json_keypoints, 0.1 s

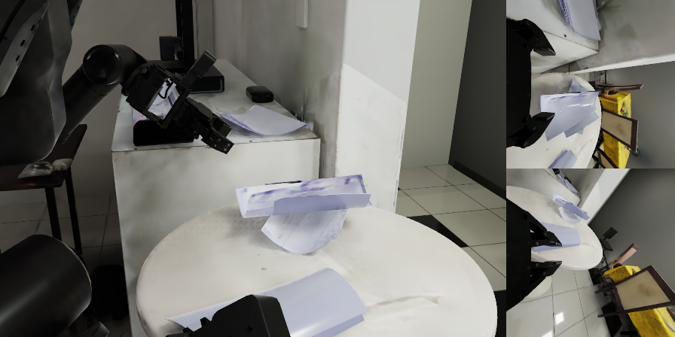R 286 -350 83, 78 45 -44, 11 -79 -61, 31. L 358 221 150, 80 -13 -58, -16 -99 1, 107. Camera 164 -751 462, 22 91 -35, 97 -23 0
{"right": {"points": [192.5, -403.5, 136.2, 283.1, -329.8, 98.5, 288.5, -370.3, 67.3]}, "left": {"points": [261.6, 237.2, 219.6, 347.6, 158.3, 150.0, 367.9, 284.1, 149.1]}}

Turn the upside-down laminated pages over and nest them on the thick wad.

{"right": {"points": [162.8, -404.4, 115.4, 254.8, -328.9, 85.7, 257.4, -363.6, 48.9]}}
